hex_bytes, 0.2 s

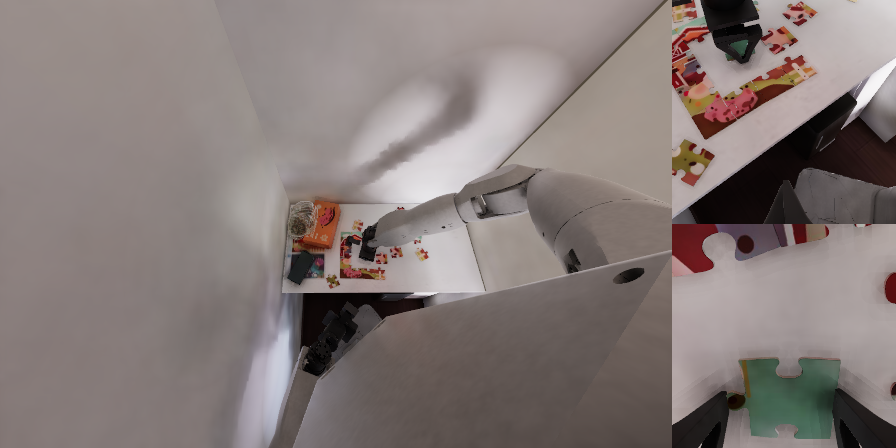R 142 970 315, 0 100 -2, 30 2 95, 55. L 47 801 59, 47 63 62, 79 1 -61, 0. Base. Head -38 65. Camera 983, 0 90 44, 100 0 0

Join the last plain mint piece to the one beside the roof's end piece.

8117DF7CE80F80F7ED721800800800800800800FFF800800800800800
